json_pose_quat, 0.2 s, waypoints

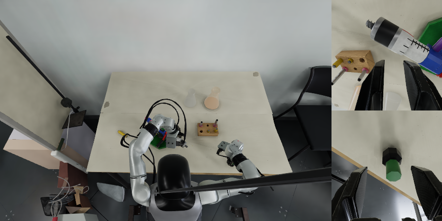R 186 -333 53, -13 -11 -99, 67 -75 0, 50. L 296 -36 162, 7 -27 -96, 25 94 -25, 21. Camera -96 17 1053, 53 1 -85, -3 -100 -3
{"right": {"position": [0.186, -0.333, 0.053], "rotation": [0.030, 0.931, 0.355, -0.079], "gripper": 0.050}, "left": {"position": [0.296, -0.036, 0.162], "rotation": [0.049, 0.120, 0.983, -0.132], "gripper": 0.021}}

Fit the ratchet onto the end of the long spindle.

{"right": {"position": [0.188, -0.337, 0.056], "rotation": [0.035, 0.936, 0.343, -0.075], "gripper": 0.051}, "left": {"rotation": [0.050, 0.120, 0.983, -0.132], "gripper": 0.023}}
